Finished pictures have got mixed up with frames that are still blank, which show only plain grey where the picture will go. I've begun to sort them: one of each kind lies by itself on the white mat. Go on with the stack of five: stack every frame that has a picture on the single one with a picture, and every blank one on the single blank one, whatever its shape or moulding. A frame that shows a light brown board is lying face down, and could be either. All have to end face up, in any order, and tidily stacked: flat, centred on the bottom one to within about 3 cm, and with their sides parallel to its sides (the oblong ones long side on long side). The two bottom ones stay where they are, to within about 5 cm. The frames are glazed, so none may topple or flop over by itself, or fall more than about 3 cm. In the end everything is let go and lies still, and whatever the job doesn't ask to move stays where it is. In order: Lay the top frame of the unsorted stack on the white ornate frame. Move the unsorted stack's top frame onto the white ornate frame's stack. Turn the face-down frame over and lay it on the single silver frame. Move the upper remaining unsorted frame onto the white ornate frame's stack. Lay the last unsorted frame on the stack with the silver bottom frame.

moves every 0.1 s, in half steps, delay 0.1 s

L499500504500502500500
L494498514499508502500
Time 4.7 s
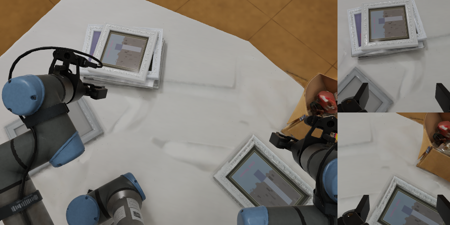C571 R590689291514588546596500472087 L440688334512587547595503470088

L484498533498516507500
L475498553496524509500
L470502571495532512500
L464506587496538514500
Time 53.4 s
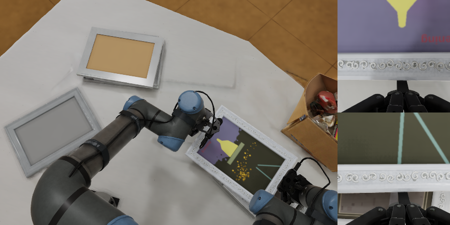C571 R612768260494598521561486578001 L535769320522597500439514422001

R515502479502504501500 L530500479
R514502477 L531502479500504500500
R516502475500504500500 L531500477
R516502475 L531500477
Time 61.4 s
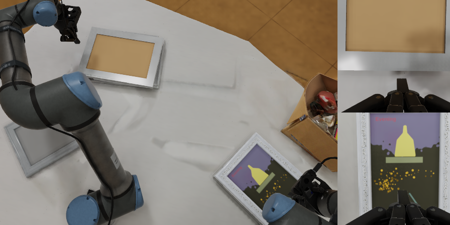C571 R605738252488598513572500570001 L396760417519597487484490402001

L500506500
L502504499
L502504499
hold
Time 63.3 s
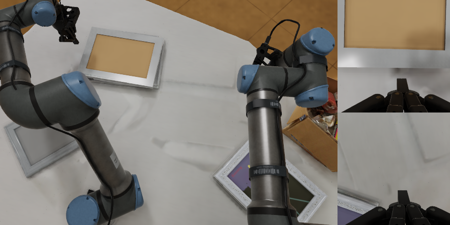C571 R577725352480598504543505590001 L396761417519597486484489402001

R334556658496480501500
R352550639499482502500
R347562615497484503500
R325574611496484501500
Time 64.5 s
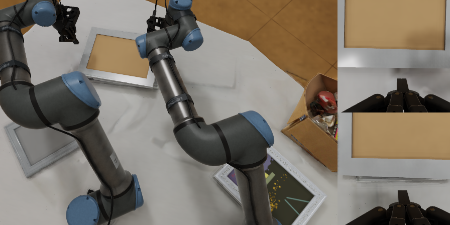C571 R494760402478597493515511598001 L396761417519597486484489402001

R496504499
R498504499
R498504499
R498504499
R498504499
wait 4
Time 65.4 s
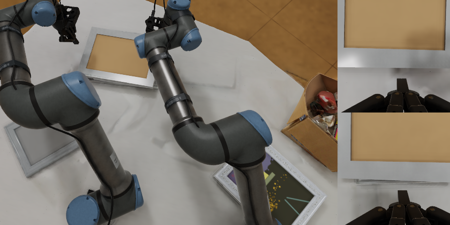C571 R493760402478597493516511598001 L396761417519597486484489402001

hold
R501512496494500500500 L500512500493500504500
R500522494487500499500 L498524501487502506500
R502530491481502499500 L499530502481502507500
R504528493481502499500 L498528501483504505500
R504528493484502500500 L501528502485502506500
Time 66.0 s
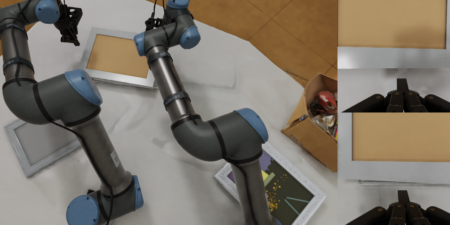C571 R493765401478596485516519597001 L396765417516596478484481403001

R503528495488502501500 L500530500489504505500
R501530496488502501500 L501530502489502505499
R501530496489502499500 L500530500488502503500
R501524498492502500500 L500524500492500502500
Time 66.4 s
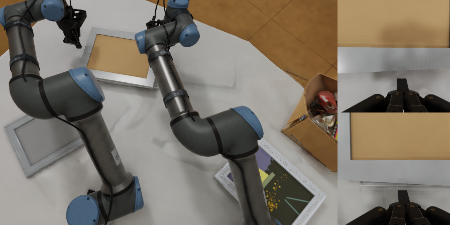C571 R493771400478594476517528594001 L396771418512594469483472406001

R502518499 L502518499
R501514502 L502514499
R501514502 L502516499
R501516502 L502518499
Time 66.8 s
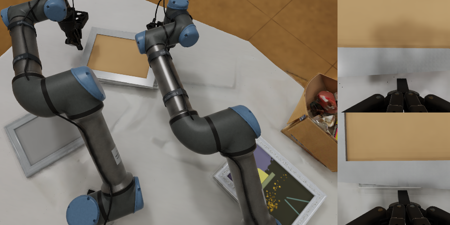C571 R493774400477594474517530594001 L396774417512594468483470406001

R501516502 L502516499
R501512502 L502514499
R500510500 L502510499
R494506500 L506506500
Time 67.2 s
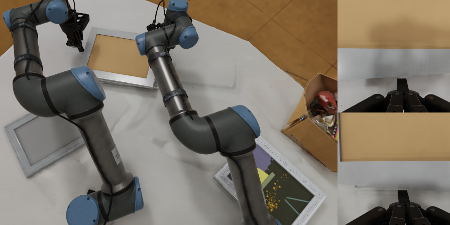C571 R492777400477594474518530594001 L396777417512594468483470406001

R490502501 L510502499
R488498503 L510502499
R492496502 L508498498
R492496500 L508496500
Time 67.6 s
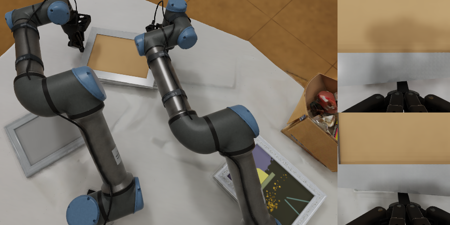C571 R491777400478594474518530594001 L397778417512594468483470406001

R490496501502498501500 L510496499
R487496499 L513496501499502498500
R487486499 L513488501
R487476499 L513480501
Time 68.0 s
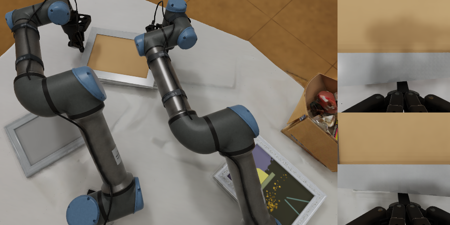C571 R491778400478594475518529594001 L397778417512594468483470406001

R487468499 L512476499
R486464502 L511472501
R486472502 L511476501
R486480502 L511486501
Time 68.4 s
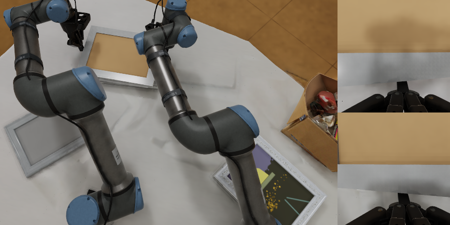C571 R491775400478594474518530594001 L397775417512594468483470406001

R486486502 L512492499
R486486502 L512492499
R486488502 L512494499
R485490500 L512494499
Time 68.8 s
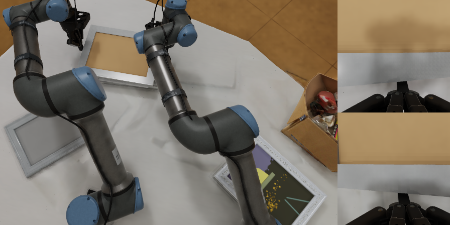C571 R491774400478594474518530594001 L397774417512594468483470406001

R485490500 L512494499
R485490500 L513494501
R486490502 L513494501
R486490502 L511494501
R486490502 L512496499
R485492500 L512496499
R485492500 L512498499
